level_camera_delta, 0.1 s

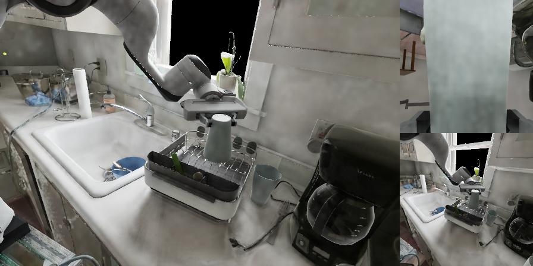R 86 208 524, 24 23 -94, 97 -6 23, 61. Camera 496, 5 43 90, 99 -12 0

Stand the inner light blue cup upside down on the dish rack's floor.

R506545504494498505495
